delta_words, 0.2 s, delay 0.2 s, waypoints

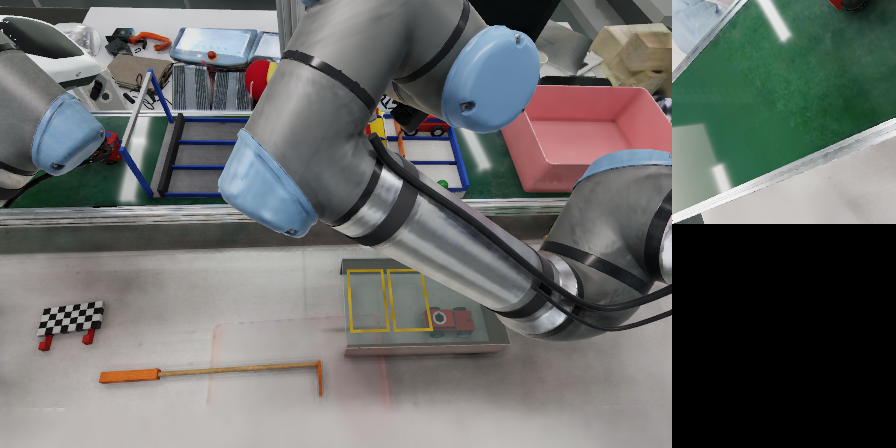R 65 426 498, 16 98 9, -48 0 88, 44, tips -20 109 197, -18 167 197, -17 126 121, -38 126 106, -58 118 91. L -457 492 542, -21 98 4, 23 0 97, 72, tips 5 94 199, 0 178 200, 8 123 121, 30 123 107, 51 116 93. Camera 823, 4 85 52, 100 -5 0

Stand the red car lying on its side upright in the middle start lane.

R right 0 tipaway 0 open 11t500500500i500500500 L down 3 tipaway 0 close 1t500499500i500501500
